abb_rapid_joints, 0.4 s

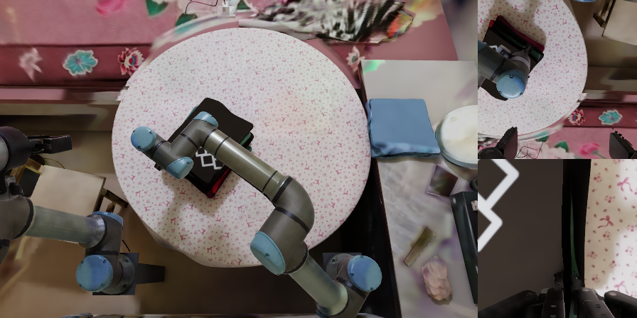R joints 142 -42 44 -92 -100 0, 423 230 178, 13 -11 -99, -79 59 -17, 10. L joints 0 -108 32 -15 -60 -89, 268 393 723, 49 -1 -87, -1 100 -1, 88. Camera -2 0 1355, 34 -2 -94, 0 -100 2
T_ROB_R: MoveAbsJ [142.1,-42.5,44.0,-91.8,-100.4,0.0], vmax, fine, tool0;
T_ROB_R: g_MoveTo 9.7;
T_ROB_L: MoveAbsJ [0.1,-108.0,31.6,-15.1,-60.3,-89.3], vmax, fine, tool0;
T_ROB_L: g_MoveTo 87.6;

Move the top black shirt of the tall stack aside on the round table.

T_ROB_R: MoveAbsJ [141.6,-44.6,40.6,-86.4,-100.4,-0.5], vmax, fine, tool0;
T_ROB_R: g_MoveTo 0.0;
